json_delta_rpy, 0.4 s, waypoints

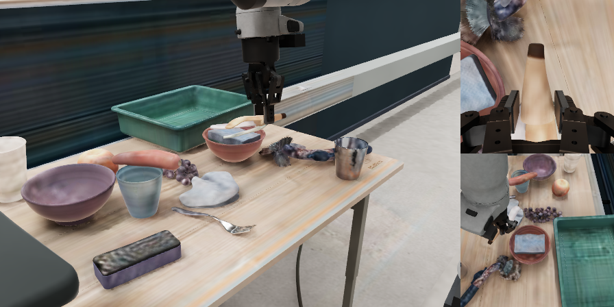R 490 -111 137, -14 6 -99, -89 42 15, 31. Camera 23 597 409, 57 -72 -40, -79 -62 0

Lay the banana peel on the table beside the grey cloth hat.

{"arm": {"position": {"x": -88.9, "y": 14.3, "z": -12.5}, "rotation": {"roll": -0.2, "pitch": -0.9, "yaw": 18.6}, "grip": 0.00}}
